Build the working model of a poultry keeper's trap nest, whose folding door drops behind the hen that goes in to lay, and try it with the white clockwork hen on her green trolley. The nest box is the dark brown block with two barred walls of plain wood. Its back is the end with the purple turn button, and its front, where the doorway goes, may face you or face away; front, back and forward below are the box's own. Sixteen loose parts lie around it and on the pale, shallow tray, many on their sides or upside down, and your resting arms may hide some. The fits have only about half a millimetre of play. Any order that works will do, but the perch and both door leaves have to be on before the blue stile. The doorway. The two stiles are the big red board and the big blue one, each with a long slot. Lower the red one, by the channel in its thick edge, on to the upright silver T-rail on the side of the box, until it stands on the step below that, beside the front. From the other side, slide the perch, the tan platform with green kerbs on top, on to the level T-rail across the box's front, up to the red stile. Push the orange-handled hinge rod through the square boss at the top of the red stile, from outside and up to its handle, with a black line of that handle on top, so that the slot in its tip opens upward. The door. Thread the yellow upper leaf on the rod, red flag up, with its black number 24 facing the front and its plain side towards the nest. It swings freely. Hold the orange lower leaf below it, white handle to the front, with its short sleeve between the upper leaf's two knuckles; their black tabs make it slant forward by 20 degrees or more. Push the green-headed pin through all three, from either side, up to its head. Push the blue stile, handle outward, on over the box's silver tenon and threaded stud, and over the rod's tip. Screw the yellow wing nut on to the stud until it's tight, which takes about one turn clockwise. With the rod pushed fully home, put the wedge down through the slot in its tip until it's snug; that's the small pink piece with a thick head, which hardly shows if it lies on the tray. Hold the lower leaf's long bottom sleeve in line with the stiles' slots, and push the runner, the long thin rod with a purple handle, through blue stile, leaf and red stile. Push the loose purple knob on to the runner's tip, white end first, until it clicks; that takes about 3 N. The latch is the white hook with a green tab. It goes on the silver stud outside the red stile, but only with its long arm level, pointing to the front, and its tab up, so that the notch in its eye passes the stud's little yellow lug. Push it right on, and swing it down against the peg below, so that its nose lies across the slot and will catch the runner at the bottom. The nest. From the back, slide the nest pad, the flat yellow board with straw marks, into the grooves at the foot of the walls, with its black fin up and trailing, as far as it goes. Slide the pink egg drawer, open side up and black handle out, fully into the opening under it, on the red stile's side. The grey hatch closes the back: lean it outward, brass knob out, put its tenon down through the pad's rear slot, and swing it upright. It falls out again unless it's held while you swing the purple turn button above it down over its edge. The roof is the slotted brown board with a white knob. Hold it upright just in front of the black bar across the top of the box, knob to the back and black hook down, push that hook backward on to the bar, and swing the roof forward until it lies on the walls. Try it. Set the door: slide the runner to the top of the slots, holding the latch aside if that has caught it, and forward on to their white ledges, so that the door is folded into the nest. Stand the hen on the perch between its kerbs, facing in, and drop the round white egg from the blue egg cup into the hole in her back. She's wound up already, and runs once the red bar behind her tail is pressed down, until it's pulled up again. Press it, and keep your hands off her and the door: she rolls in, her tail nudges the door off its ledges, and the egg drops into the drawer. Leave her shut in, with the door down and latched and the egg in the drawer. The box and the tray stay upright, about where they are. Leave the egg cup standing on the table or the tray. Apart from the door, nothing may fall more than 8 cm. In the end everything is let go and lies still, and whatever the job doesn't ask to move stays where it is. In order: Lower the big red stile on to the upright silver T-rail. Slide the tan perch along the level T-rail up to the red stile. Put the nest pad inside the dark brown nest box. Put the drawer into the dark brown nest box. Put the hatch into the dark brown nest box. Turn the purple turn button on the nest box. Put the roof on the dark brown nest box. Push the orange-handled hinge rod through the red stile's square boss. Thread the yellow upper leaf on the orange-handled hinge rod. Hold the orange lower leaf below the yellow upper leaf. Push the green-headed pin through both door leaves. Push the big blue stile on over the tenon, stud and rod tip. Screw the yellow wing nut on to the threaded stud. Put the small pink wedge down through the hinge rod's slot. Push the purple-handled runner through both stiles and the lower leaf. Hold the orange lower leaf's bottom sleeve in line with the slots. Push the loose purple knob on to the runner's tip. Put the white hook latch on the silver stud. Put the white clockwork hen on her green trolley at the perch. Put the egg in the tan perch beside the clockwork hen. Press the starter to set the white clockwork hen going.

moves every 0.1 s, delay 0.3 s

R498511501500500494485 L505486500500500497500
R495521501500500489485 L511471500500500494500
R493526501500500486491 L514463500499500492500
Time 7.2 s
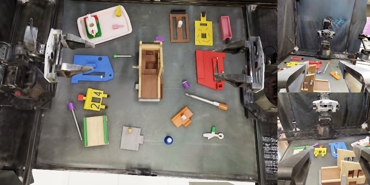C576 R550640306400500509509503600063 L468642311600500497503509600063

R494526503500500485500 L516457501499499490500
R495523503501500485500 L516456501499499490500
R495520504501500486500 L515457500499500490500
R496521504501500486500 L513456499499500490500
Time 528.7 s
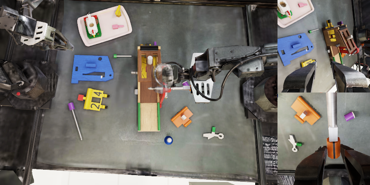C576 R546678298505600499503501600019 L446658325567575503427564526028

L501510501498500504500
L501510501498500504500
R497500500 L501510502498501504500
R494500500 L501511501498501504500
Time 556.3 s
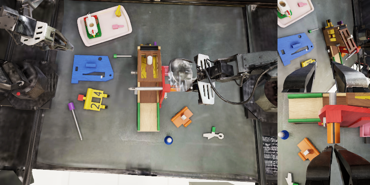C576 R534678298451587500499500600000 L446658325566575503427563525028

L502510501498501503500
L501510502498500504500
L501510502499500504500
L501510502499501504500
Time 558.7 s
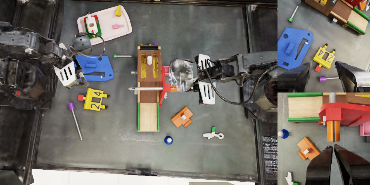C576 R535678298451587500499500600000 L452683306536593490464523591048

L478531493510522508500
L477531494510522508500
L484523498508515506500
L485522500507513506500
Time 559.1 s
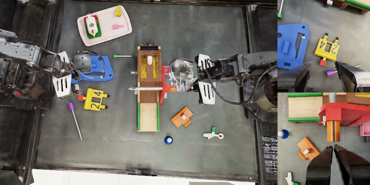C576 R535678298451587500499500600000 L446691302529595492486512598048

L485522501507512506500
L484522500507513506500
L488517500505509505500
L491516501504506505500
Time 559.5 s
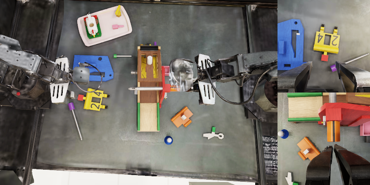C576 R535678298451587500499500600000 L442696300524597494502505600048

L493517502504505504500
L493518502504505504500
L493518502504505504500
L493518502504505504500
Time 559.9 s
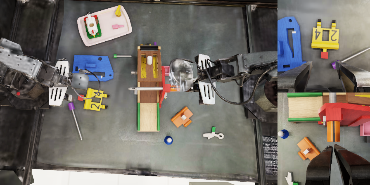C576 R535678298451587500499500600000 L440699299522597495509503600048

L493517503503505504500
L493514503503504504500
L494511503503503504500
L493510503503502504500
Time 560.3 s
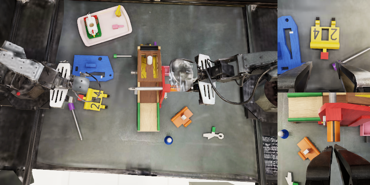C576 R535678298451587500499500600000 L440702299522598496513501599048

L493509503502502504500
L493509503502501504500
L494509503502501503500
L494509503502501503500
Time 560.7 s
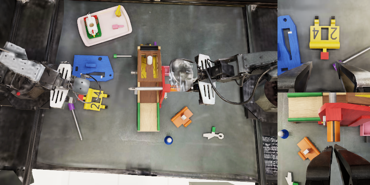C576 R535678298451587500499500600000 L440703299521598496514501599048

L494509503502501504500
L494508503502501504500
L494508503502501503500
L494508504503501503500
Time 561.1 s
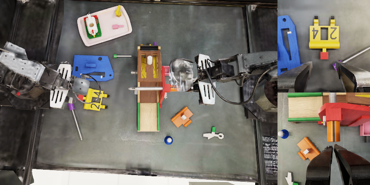C576 R535678298451587500499500600000 L440703299521598496514501599048

L494508504503501503500
L494508503502501504500
L494508503502501504500
L493509503502501504500
L494508503502501503500
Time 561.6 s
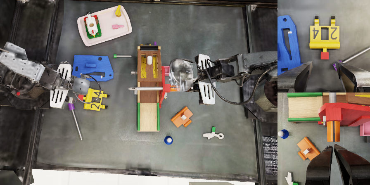C576 R535678298451587500499500600000 L440703299521598496514501599048

L494508503502501503500
L494508503502501504500
L494508503502501504500
L494508503502501503500
L495508504503502503500
L494508504503502503500
L494508503502501504500
L494508503502501504500
L494509503502501504500
L495508503502501503500
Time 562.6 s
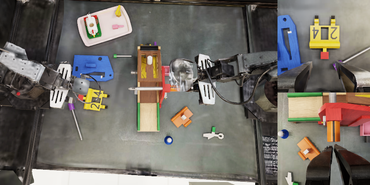C576 R535678298451587500499500600000 L440703299521598496514501599048

L495508503502501503500
L494508503502501503500
L494508504502501503500
L494508503502501504500
L494508503503502504500
L494508504503502503500
L495508503502501503500
L495508503502501503500
L495508503502501503500
L494508503502501503500
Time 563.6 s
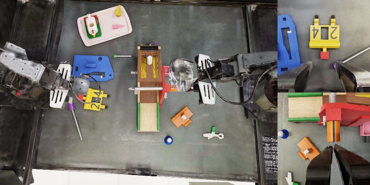C576 R535678298451587500499500600000 L439703299521598497514501599048

L494508503502501504500
L494508503502501504500
L494508503502501504500
L494508503502501503500
L495507503502502503500
L495508503502501503500
L495508503502501503500
L494508503502501504500
L495508504503501503500
L495508504502501503500
L495508503502501503500
L494508503502501504500
L494508503502501504500
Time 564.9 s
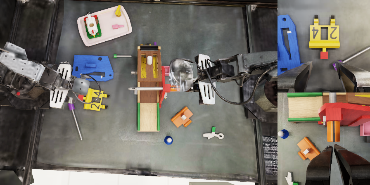C576 R535678298451587500499500600000 L440703299521598496514501599048

L494508503502501504500
L495507503502501503500
L495507503502501503500
L496512503503501503500
L497516503503502503500
L497520502503502504500
L496521502502502504500
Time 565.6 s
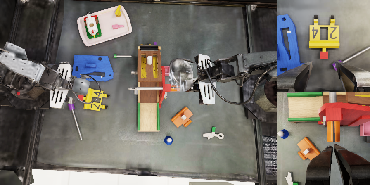C576 R535678298451587500499500600000 L440703299521598496514501599048

L496520502502501503500
L496519503502501503500
L495518503503501504500
L494518504503501504500
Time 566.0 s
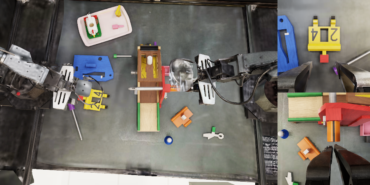C576 R535678298451587500499500600000 L441707298522598496515500599048

L494518504502501503500
L494517503502501503500
L493514503502501504500
L493513504502501504500
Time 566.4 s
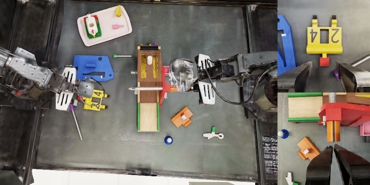C576 R535678298451587500499500600000 L442711298522598497515500599048

L493513504502501504500
L493514504502501503500
L493513504502501503500
L493511504502501503500
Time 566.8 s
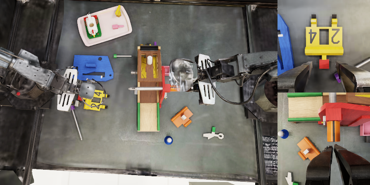C576 R535678298451587500499500600000 L443713298521598497515500599048

L491510504502501504500
L491509504502501504500
L491509504502501504500
L491509504502501504500
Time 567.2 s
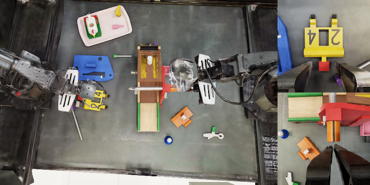C576 R535678298451587500499500600000 L443714298522598497515500599048

L491509504502501504500
L492508505502500503500
L492508504502500504500
L492508504502501504500
L492508504502501504500
L492508504502501503500
L492508504502501503500
L492508504502501503500
L492508504502501503500
L492508504502501503500
L492508504502500504500
L492508504502500504500
L492508504502500504500
L492507504502501503500
L492507504502501503500
L493507504502500503500
L492507504502500503500
L492507504502501503500
L492507503502501503500
